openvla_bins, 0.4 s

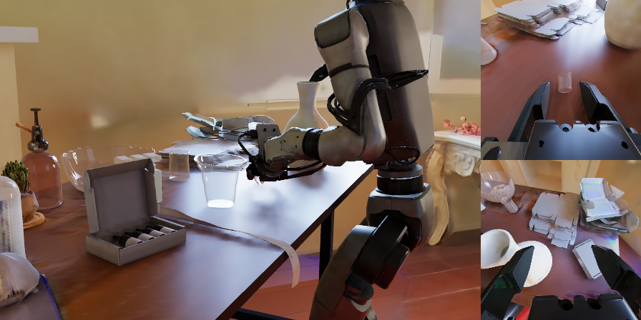R 190 -208 1430, -79 57 23, 16 -17 97, 82. L 46 36 1216, -17 30 94, 99 2 17, 42. Camera 308, 1 -98 -21

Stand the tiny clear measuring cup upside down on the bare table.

128 128 128 128 128 128 255 127 130 134 128 128 128 122
